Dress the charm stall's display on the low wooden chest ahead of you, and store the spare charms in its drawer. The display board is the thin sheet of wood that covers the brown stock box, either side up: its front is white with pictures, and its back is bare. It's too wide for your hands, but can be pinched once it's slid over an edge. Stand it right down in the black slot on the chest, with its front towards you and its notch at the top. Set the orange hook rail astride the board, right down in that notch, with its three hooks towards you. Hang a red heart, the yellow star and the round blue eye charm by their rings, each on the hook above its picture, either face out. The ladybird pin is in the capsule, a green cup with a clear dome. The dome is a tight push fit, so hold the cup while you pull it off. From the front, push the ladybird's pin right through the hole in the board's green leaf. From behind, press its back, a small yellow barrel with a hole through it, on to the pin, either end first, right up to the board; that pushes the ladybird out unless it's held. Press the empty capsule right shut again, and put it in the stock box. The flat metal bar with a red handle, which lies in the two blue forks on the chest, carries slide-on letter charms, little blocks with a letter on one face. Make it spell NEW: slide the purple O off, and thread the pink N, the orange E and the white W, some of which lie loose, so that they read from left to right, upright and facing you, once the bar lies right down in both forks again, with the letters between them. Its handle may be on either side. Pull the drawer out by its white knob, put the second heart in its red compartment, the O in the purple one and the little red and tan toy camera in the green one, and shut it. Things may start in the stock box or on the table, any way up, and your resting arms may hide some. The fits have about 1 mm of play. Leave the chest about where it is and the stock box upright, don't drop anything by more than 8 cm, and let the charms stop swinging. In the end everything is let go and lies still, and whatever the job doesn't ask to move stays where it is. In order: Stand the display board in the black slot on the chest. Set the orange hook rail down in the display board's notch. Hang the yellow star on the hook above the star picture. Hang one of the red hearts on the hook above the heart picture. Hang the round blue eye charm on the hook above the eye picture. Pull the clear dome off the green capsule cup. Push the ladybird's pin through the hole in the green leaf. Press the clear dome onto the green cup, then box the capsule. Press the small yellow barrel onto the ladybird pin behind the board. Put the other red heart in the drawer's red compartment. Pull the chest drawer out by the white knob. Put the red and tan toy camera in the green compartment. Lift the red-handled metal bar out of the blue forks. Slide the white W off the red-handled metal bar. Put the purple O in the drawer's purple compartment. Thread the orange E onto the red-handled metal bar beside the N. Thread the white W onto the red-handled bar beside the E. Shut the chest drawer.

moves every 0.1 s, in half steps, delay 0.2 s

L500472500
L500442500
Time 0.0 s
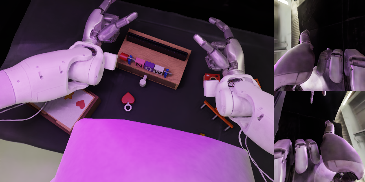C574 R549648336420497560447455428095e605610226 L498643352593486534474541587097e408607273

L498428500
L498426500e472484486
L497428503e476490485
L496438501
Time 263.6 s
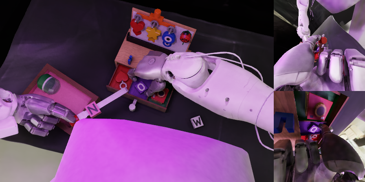C574 R507683309487599490561500421048e585598252 L460652275591500459501600501018e388558254

R504468501
R511438502
R518428487
R521432468
R525434461
R527434458
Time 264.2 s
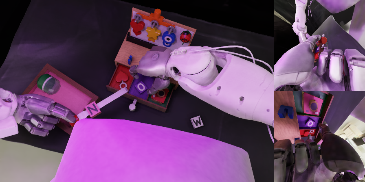C574 R509669305487599490561500421048e592591249 L460652275591500459501600501018e388558254

R525438459
R524442461
R514468480
R504492499
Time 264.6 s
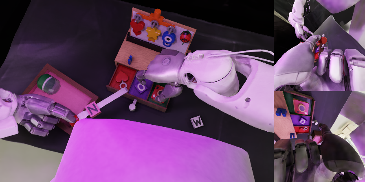C574 R514655296487599490561500421048e601585243 L460652275591500459501600501018e388558254

hold
hold
R532516515504508493500e506500492
R620554551516522471500e521498474
R723588579529536450500e536496454
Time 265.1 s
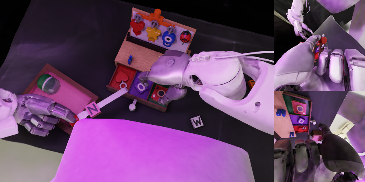C574 R518656297489599491559499419048e604583239 L460652275591500459501600501018e388558254

R795592570534544436500e545494438
R813572535531540435500e542494434
R769544504523530443500e533496441
R666522490512518464500e520500462
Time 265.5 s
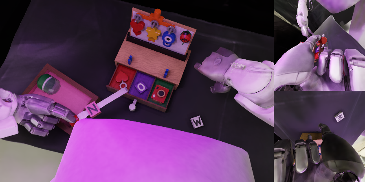C574 R575674310534593512533500406048e610582230 L460652275591500459501600501018e388558254

R564508493505508486500e507500486
R510500500
hold
hold
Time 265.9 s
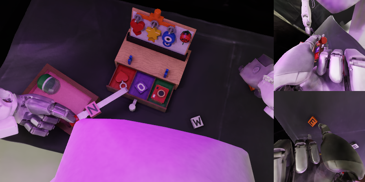C574 R596677309549586513525500403048e614582224 L460652275591500459501600501018e388558254

hold
R506510501
R513520503
R513522503
R511520503
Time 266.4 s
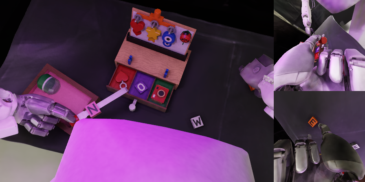C574 R597678309549586513525501403048e614583224 L460652275591500459501600501018e388558254

R509518502
R509518502
R507514502
R504512501
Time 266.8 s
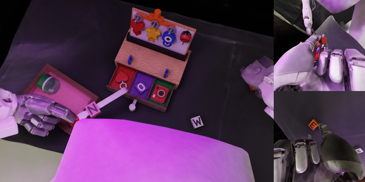C574 R600682310549586513525501403048e613584226 L460652275591500459501600501018e388558254

R506512501
R506512501
R504510501
R504510501
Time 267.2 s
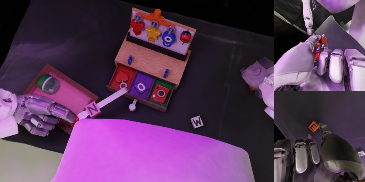C574 R601685310549586513525501403048e612586227 L460652275591500459501600501018e388558254

R504510501
R504508501
R502506501
R502506500
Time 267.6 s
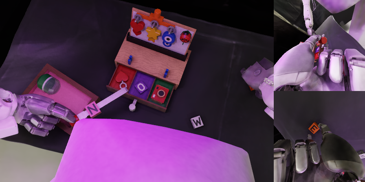C574 R603687311549586513525501403048e612587227 L460652275591500459501600501018e388558254

R502506500
R504506501
R502506501
R502506500
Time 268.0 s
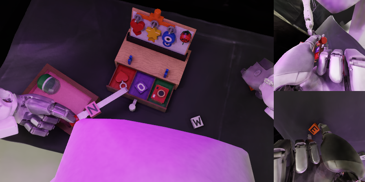C574 R603688311549586513525501403048e612587228 L460652275591500459501600501018e388558254

R502506500
R502506500
R502506501
R504506501
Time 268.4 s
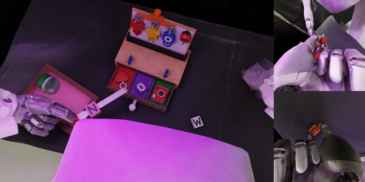C574 R604689311549586513525501403048e611588228 L460652275591500459501600501018e388558254

R502506500
R502504500
hold
hold
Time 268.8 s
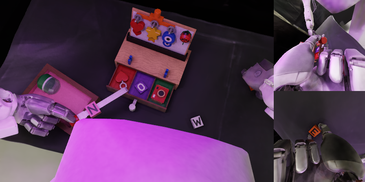C574 R604690311549586513525501403048e611588228 L460652275591500459501600501018e388558254

hold
hold
R500502500500500500460
R500500500500500500460
R498500500500500500471
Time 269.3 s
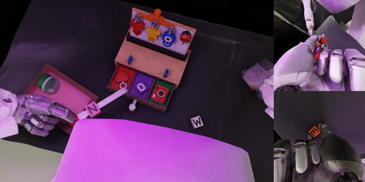C574 R605690311549586513525501403031e611588229 L460652275591500459501600501018e388558254

R500500500500500500471
R500500500500500500471
hold
hold
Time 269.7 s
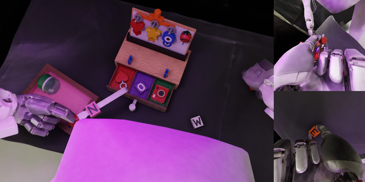C574 R604690311549586513525501403031e611588228 L460652275591500459501600501018e388558254

hold
hold
R500466500
R500430500
R502452501
R502488501
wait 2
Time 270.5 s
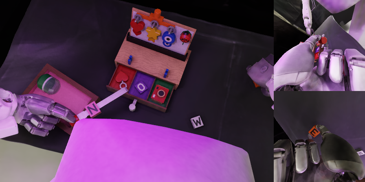C574 R604681311549586513525501403031e613584225 L460652275591500459501600501018e389557255

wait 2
L504500507503502503490e506494507
L514500525513510511490e524482523
L533500541525520519490e547468542
L557500550534530523490e572462559
L587500545538538520490e590466566
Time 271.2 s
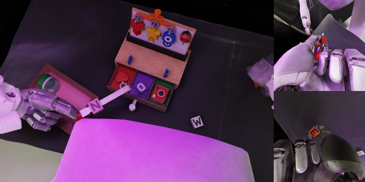C574 R604681311549586513525501403031e613584225 L463652278589508454495600508018e393555258

L616500527536542514490e601476568
L635502504533542508490e606488563
L634502482527540502490e599498550
L610502471520532497490e581504536
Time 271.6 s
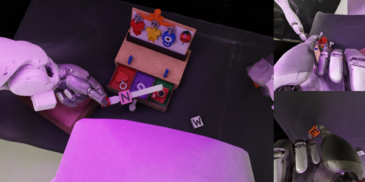C574 R604681311549586513525501403031e613584225 L487652286568536436491591541018e413549272

L569502477512520497490e550504521
L526500489504508499490e520502507
L503500497
hold
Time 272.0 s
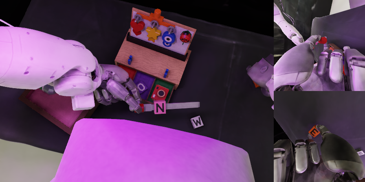C574 R604681311549586513525501403031e613584225 L503652282558541430499586550018e425549278

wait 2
R500500498e500500500
R496500499499500502490e500498500
R492498502499502506490e499498502
R486496503502504508490e499498502
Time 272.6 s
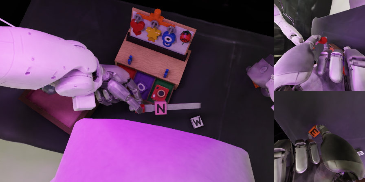C574 R604681311549586513525500403031e613584225 L503652282558541430499586550018e426549278

R482496502500506510490e499496502
R478496503501506512490e499496504
R474494504501506514490e499496504
R470492505502508516490e497494505
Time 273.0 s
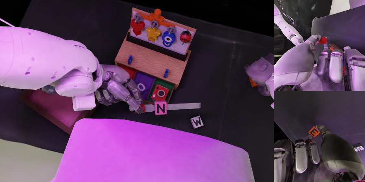C574 R601681312543589512522502402031e613583226 L503652282558541430499586550018e426549278

R468490506500510518490e497492505
R465490507501512520490e497492505
R463488507501512522490e498492507
R463486509502514524490e498490507
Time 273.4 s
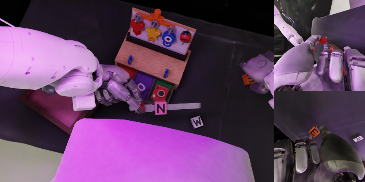C574 R593679313530595510514506401031e612582227 L503652282558541430499586550018e426549278

R459482510502516526490e496490507
R459480510500516527490e496490507
R459480510500518527490e496488507
R459478510500520527490e496488507
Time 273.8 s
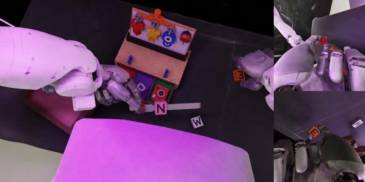C574 R585675315512599508501508400031e612580228 L503652282558541430499586550018e426549278

R460474512500520527490e496488507
R460474514499522529490e496486507
R462474513499524529490e494486508
R466472512499526529490e496484507
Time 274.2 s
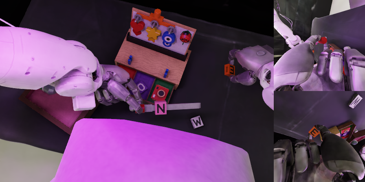C574 R576670317491599507483506402031e611577230 L503652282558541430499586550018e426549278

R468470512497528530490e493482506
R470470511497528530490e494482508
R474472512495530530490e493484506
R478474512495532528490e493484506
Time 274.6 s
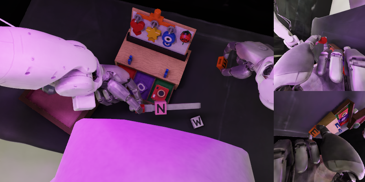C574 R568664320470595510462498407031e609573231 L503652282558541430499586550018e426549278

R480474509494532526490e493482506
R482474509492532527490e493482506
R485478508490534527490e491482506
R489480507490536525490e491480506
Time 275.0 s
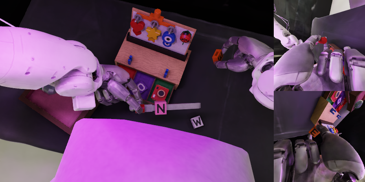C574 R564658322453587515443483420031e608570233 L503652282558541430499586550018e426549278

R493482504488536526490e491480504
R494484499487536524490e493480504
R497488497485538522490e493480504
R499490494485538522490e491480504
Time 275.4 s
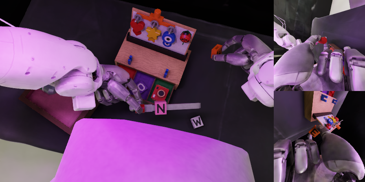C574 R562654323442578522428464440031e606565234 L503652282558541430499586550018e426549278

R500492492484536520490e492480502
R501496487482538521490e492480502
R502498483480538519490e490480502
R501498479478538518490e490480502
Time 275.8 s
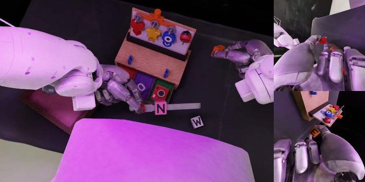C574 R562653321437571531422445468031e604561234 L503652282558541430499586550018e426549278

R501500477480536517490e492480500
R500502475480536517490e492480500
R499502471477536516490e492480500
R498502467477534516490e491480498
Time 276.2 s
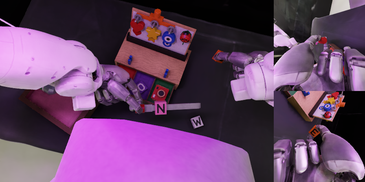C574 R562653316437568538427432501031e602557235 L503652282558541430499586550018e426549278

R498502466477534516490e491480498
R495502464477534514490e491482498
R493500463476532512490e491482498
R493500463476530512490e491482498
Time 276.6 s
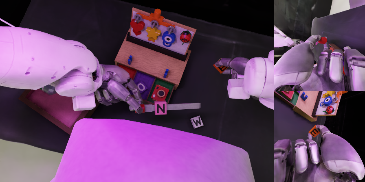C574 R562653309440568542439427531031e600553234 L503652282558541430499586550018e426549278

R491500463478530512490e491484498
R489500462478528512490e491484498
R489498462478526512490e493484498
R487496464478526512490e493486498
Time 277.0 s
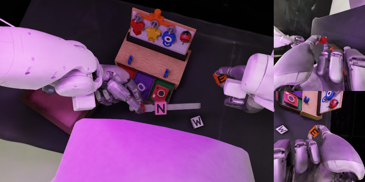C574 R560653302443570543454429553031e599550234 L503652282558541430499586550018e426549278

R486496466480524511490e493486498
R486496466482522509490e493486498
R486494468482520509490e493488498
R487492470483518508490e495490497
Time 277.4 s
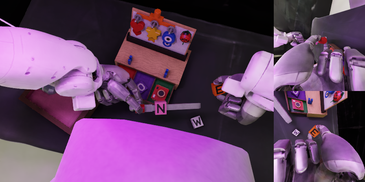C574 R557653294446572543471436571031e597547234 L503652282558541430499586550018e426549278

R488494474485518508490e495490497
R486494477485516508490e495492497
R487494479487512507490e495492497
R489494482489512507490e495492497
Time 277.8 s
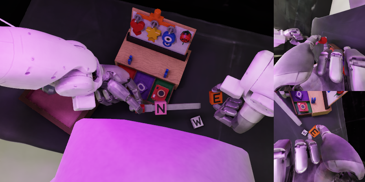C574 R554651288447574542486444582031e596545233 L503652282558541430499586550018e426549278

R492494485491510504490e498494499
R493496487493506504490e498496499
R494498491495506503490e498498499
R495498495e500498500
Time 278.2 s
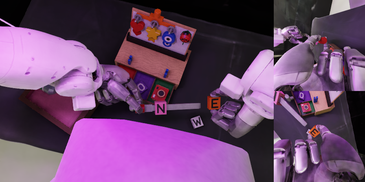C574 R552650285447575540494450586031e595543233 L503652282558541430499586550018e426549278

Re500500500
hold
hold
hold
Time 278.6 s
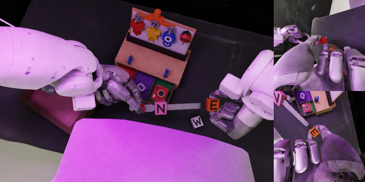C574 R552650284447575540497451587031e595543233 L503652282558541430499586550018e426549278

hold
R498500500
R496500499
R493500498e466476514
R494500499498500499490e455470517
R494500499
R492500500
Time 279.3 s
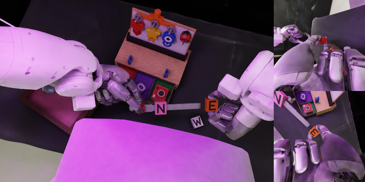C574 R551650284448575540497452588031e591541234 L503652282558541430499586550018e426549278

R492500500498500500490e472486511
R494502499e466482512
R494500499
R496500499
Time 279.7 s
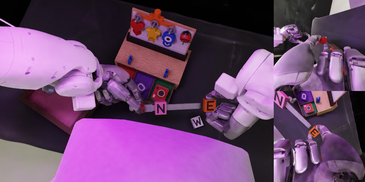C574 R549650284448576539497453588031e586538236 L503652282558541430499586550018e426549278

R496500499
R494500499e481492507
R492500500e477492508
R492500500
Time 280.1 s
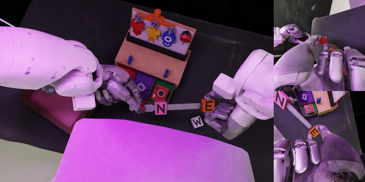C574 R548650283448576539497453588031e584537237 L503652282558541430499586550018e426549278

R494500499
R494500499
R494500499
R492500500
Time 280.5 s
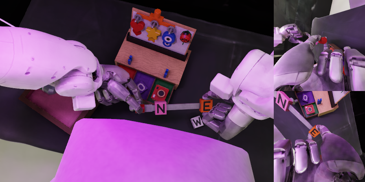C574 R547650283448576539497453588031e582536238 L503652282558541430499586550018e426549278

R492500500
R492500500
R492500500
R491500498
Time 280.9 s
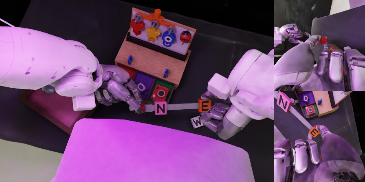C574 R546650284448576539497453588031e581536238 L503652282558541430499586550018e426549278

R494500499e489496505
Re489496505
hold
hold
